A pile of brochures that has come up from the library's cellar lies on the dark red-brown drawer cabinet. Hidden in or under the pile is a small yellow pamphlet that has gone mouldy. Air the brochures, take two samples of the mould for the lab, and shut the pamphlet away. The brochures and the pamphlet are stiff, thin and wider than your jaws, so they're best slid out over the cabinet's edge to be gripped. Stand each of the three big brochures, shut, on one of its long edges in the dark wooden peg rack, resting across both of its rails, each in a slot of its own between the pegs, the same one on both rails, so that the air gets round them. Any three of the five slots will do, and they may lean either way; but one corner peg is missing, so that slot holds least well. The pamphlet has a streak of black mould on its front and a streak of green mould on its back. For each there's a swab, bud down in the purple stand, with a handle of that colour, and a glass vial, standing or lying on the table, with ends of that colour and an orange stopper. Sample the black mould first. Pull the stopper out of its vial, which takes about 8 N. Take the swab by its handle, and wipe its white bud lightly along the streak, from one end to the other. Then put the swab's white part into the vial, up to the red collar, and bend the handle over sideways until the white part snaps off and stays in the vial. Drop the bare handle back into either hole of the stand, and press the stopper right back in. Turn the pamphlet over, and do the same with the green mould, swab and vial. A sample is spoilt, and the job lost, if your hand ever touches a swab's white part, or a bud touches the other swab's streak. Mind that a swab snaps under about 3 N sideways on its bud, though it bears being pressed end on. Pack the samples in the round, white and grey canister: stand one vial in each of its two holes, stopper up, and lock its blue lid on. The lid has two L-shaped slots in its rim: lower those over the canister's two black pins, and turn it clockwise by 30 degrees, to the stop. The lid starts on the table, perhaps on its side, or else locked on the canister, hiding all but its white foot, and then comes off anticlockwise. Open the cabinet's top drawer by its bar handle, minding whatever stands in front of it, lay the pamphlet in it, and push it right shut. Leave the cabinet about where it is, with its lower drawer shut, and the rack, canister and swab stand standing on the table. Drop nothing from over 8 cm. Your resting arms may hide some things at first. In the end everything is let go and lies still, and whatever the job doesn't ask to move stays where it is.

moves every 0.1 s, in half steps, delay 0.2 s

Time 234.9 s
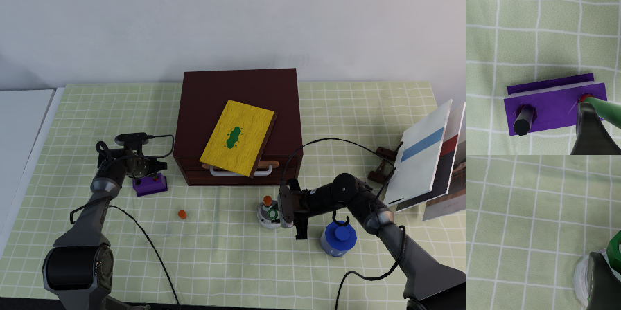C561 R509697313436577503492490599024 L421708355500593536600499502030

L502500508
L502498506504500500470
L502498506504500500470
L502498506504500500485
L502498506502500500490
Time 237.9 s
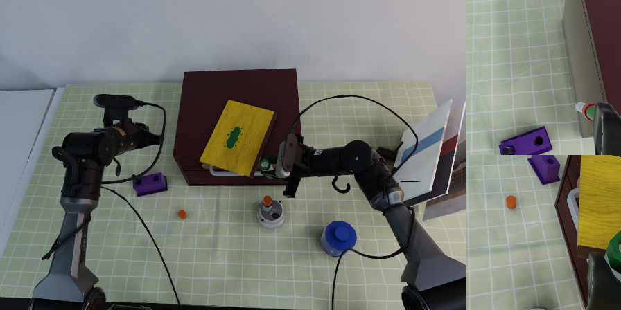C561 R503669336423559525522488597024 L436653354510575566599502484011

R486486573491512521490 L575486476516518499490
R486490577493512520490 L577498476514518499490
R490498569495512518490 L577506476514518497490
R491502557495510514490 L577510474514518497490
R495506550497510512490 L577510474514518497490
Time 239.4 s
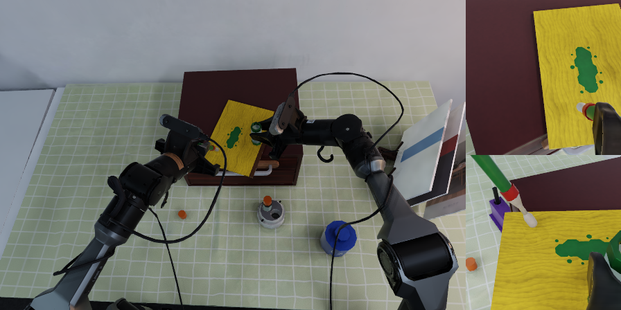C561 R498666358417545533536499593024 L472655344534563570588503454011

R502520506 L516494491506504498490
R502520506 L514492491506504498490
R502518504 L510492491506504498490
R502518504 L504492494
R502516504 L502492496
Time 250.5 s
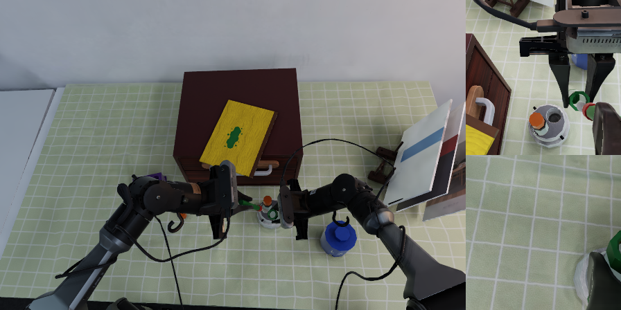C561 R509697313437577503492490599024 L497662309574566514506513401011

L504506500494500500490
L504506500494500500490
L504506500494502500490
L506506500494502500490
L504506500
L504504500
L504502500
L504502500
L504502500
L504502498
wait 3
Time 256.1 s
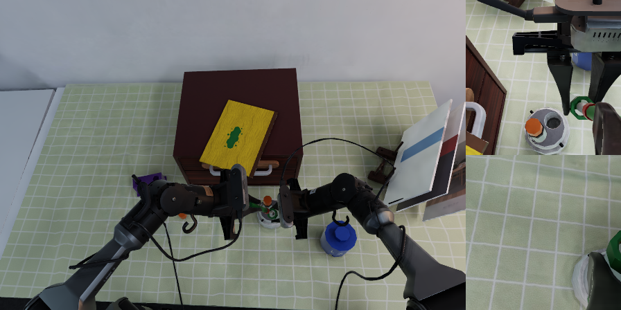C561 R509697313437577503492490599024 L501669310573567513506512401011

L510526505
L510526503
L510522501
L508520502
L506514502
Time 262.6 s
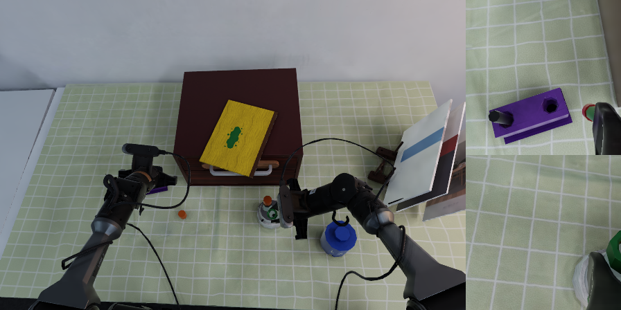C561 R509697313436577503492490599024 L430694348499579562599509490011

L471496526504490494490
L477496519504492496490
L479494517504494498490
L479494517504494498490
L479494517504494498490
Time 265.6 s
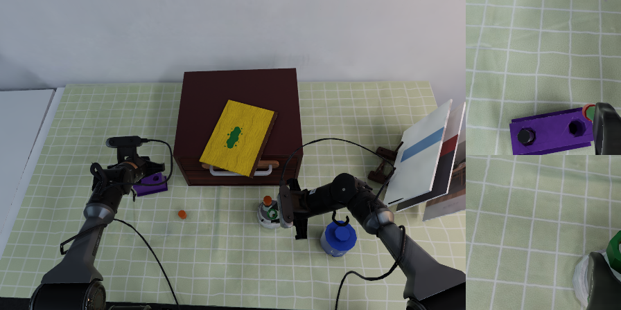C561 R509697313436577503492490599024 L422695355498578562600501502011

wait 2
L498504498
L498508498
L500520494
L499534490
L497546486
L499550484
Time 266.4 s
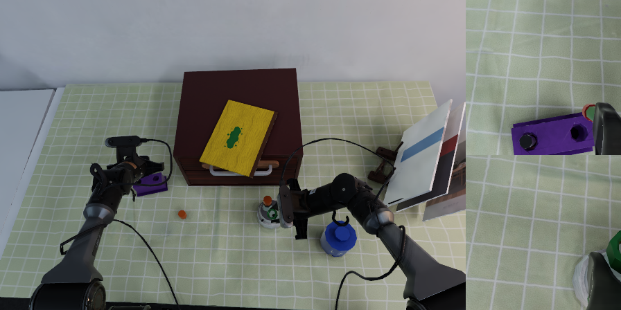C561 R509697313436577503492490599024 L421696356498577563600501502011

L497548484
L497548484
L499542486
L499536488
L502526492
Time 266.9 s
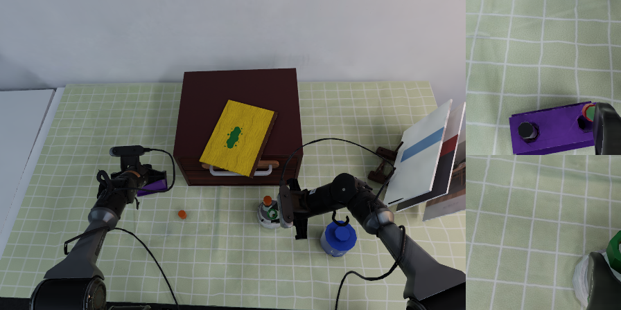C561 R509697313436577503492490599024 L421704354498578563600501502011

L502520492
L502516492496498498490
L504514492
L504514492
L501512490
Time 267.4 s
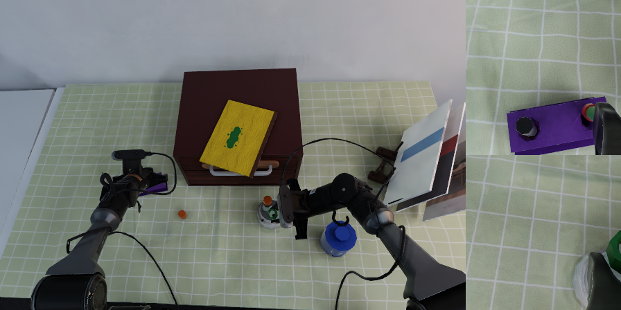C561 R509697313436577503492490599024 L421707353498577563600501502010

L501514488
L501514484
L501514484
L501512484
L503510484
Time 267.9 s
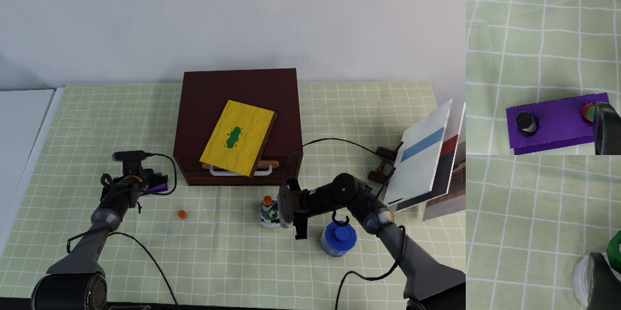C561 R509697313436577503492490599024 L421708352498578562600501503010

L503510484
L503508486494500500490
L501508486492500500490
L502508492486500501490
L502508498480500501490
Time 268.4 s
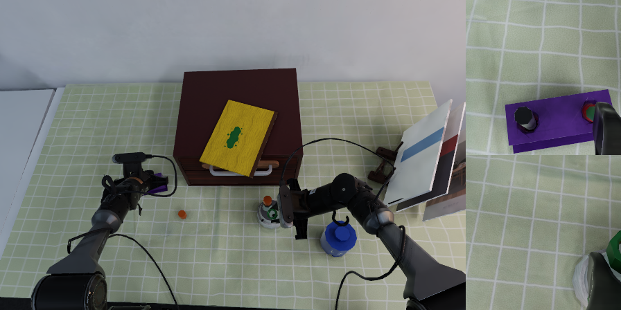C561 R509697313436577503492490599024 L420709352498578563600500503010

L500510504474500499490
L502512506474502499490
L502512504478502499490
L504510504478502499490
L504510506478500499490
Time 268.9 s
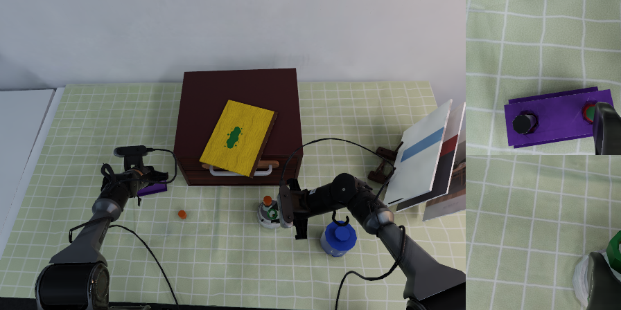C561 R509697313436577503492490599024 L420710354498585553600501503010

L504508504482500499490
L502506502486500499490
L502504500488500499490
L504504498490500499490
L504504496494500500490
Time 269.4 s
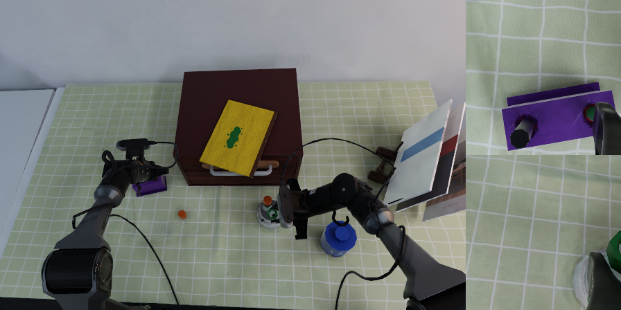C561 R509697313436577503492490599024 L420711356498590543600501502010

L504502496
L504502494
L504502494
L502502494
L502502494
L502502494
L502502494
L502502494
L502502496
L502502496
hold
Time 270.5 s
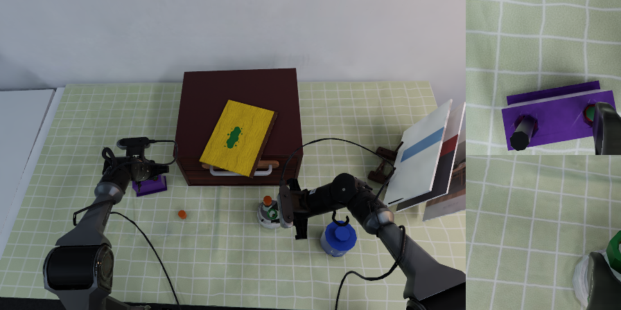C561 R509697313436577503492490599024 L420712356498591541600501503010

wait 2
L502504498
L502508500
L502514500
L502518502
L502518502500502500520
L502514500500502500520
L502508498500502500514
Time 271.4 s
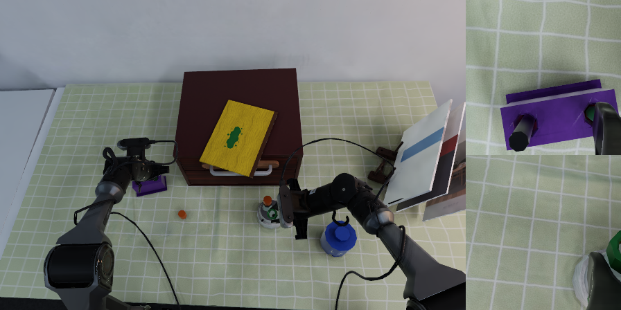C561 R509697313436577503492490599024 L420713356498591540600501503013

L502504496
L503492488
L503478482
L516468463500508500500
L529462448500512498500
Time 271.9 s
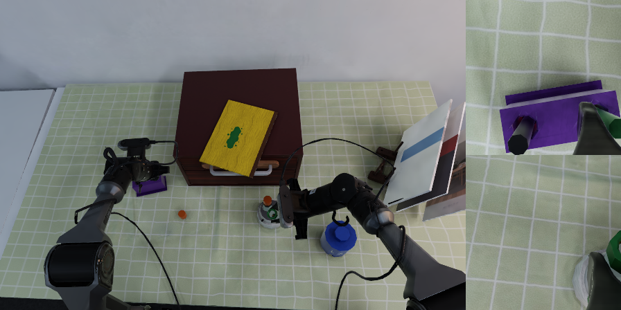C561 R509697313436577503492490599024 L420713356498591540600501503029

L547478437500520498515
L558496431498526498515
L553506439498524498507
L553518443500520498500
L553528447502518498500
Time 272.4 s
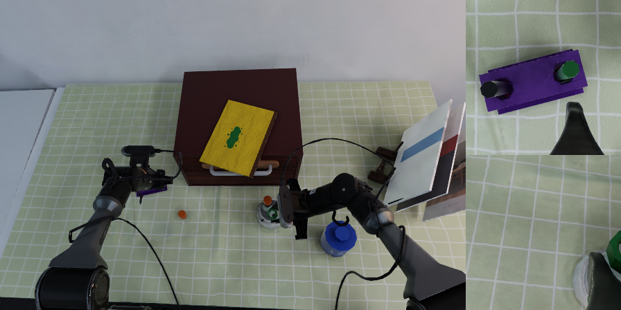C561 R509697313436577503492490599024 L427708346502592540600501492043

L551532451502518496500
L544532460502514498500
L536528470504510498500
L529524476504508498500
L523518481504506498500
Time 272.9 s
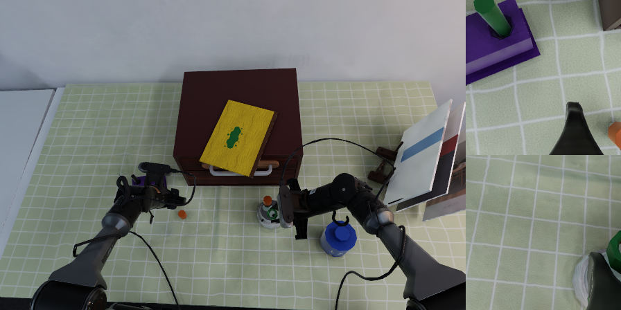C561 R509697313436577503492490599024 L437715336508592537598500480043

L517514483
L515510485
L511510487502504500500
L511508489
L511508489
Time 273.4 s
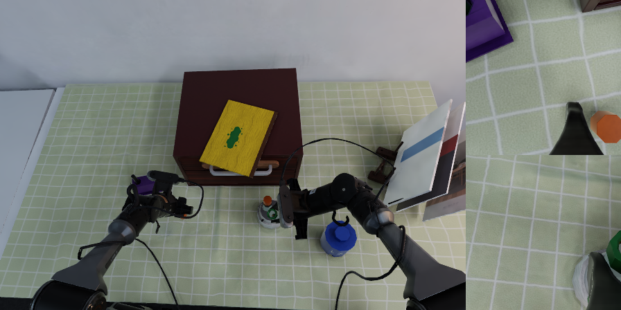C561 R509697313436577503492490599024 L441719332510592537597499477043

L511510489502504500500
L508508492
L504504494
L502504496
L502502496
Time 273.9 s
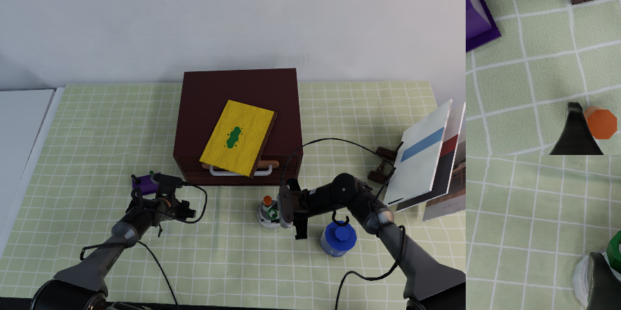C561 R509697313436577503492490599024 L443720330510592537597499475043

hold
L502502496
hold
hold
hold
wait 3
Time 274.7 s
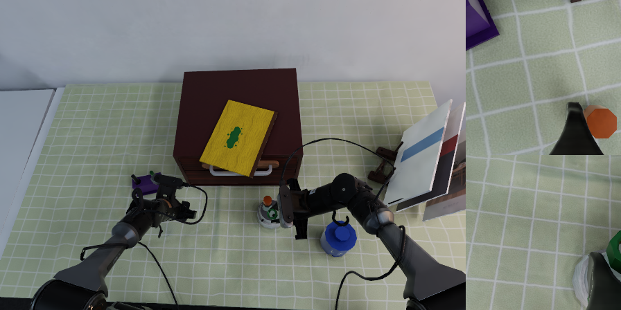C561 R509697313436577503492490599024 L443721330510592537597499475043

hold
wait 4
L500504500
L500510500
L500522498
L500532496
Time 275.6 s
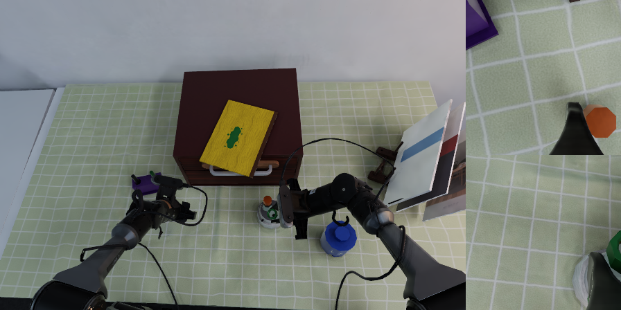C561 R509697313436577503492490599024 L443721330510592538597499475043

L500544494
L500550492496498500500
L500548494
L500542494
L500530496
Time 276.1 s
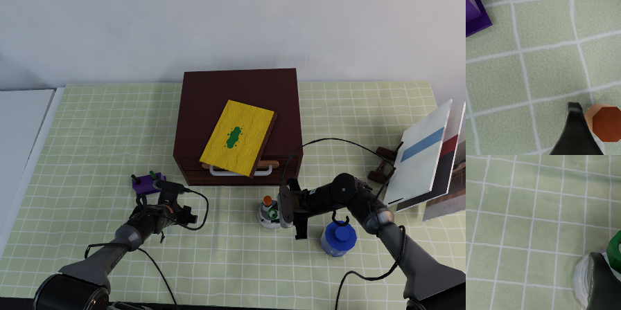C561 R509697313436577503492490599024 L443727329511592539597499475043

L500522498
L500514498496500502460
L500512498496500502460
L500510498496498502471
L498510498496498502480
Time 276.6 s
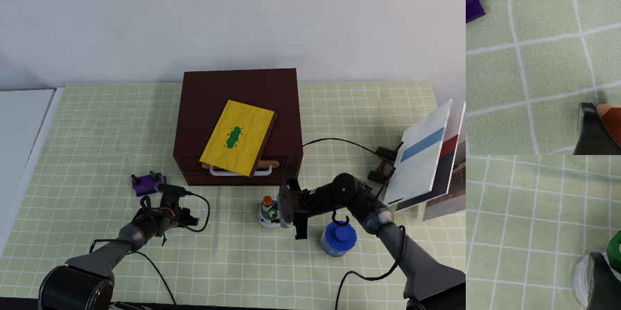C561 R509697313436577503492490599024 L443730329511591539597499475025

L498510496496500500480
L498510496496500500480
L498510498
L498510498
L498508498
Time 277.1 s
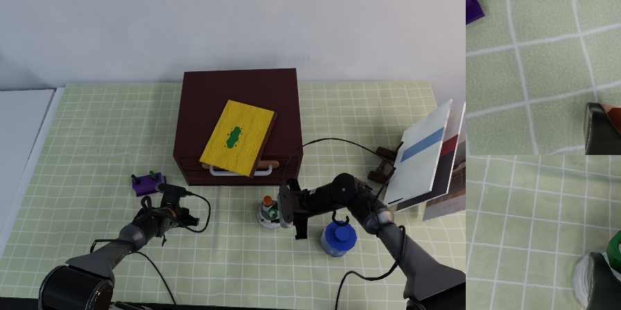C561 R509697313436577503492490599024 L443730329510591539597500475021

L498506498
L498490498
L498474498
L508452496500504500490
L520434497504510498490
L540432492508522498490
L555436487510532495490
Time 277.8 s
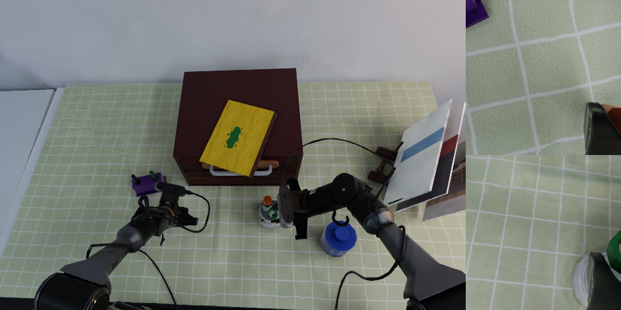C561 R509697313436577503492490599024 L444726328510592539597500474021

L567440484512540495490
L571442484514544495490
L575442482514546495490
L575442482516546495490
L577440480516546495490
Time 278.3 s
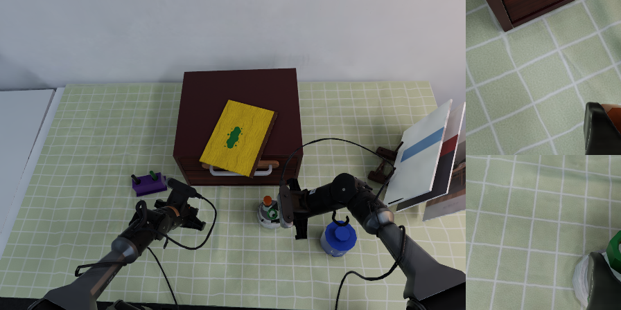C561 R509697313436577503492490599024 L455713325523587543587501451021

L577440480516546495490
L577440480516544495490
L579438480516544495490
L579438480518546495490
L579436480518546493490
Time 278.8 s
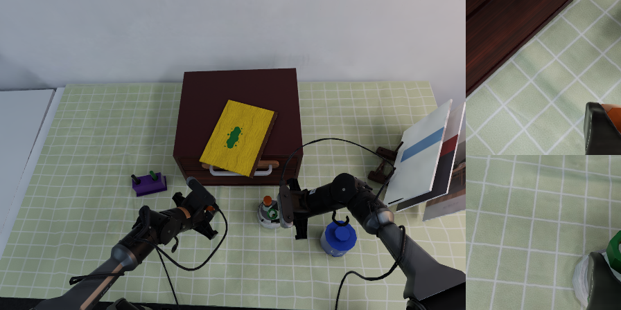C561 R509697313437577503492490599024 L471702321539582543567507426021

L581436477518546493490
L581436475518546493490
L583438475518544493490
L583440475518544493490
L581448477516542493490
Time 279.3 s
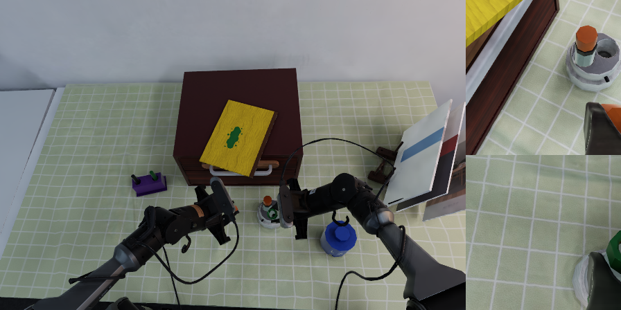C561 R509697313436577503492490599024 L487689317556574538540516410021

L579456480516540495490
L561476487510530497490
L544494492504520498490
L530506496500512498490
L526508497500508498490
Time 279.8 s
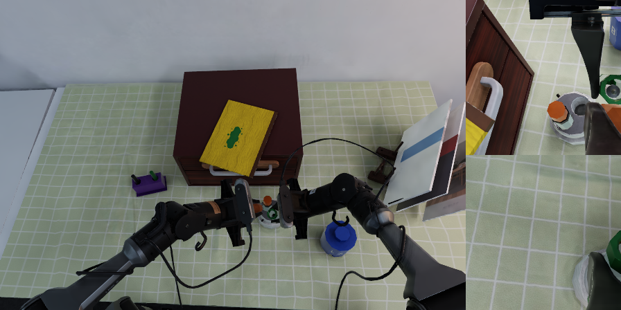C561 R509697313437577503492490599024 L502680314568567531517527405021

L520504499
L516506503
L514510505
L512510505
L510510503
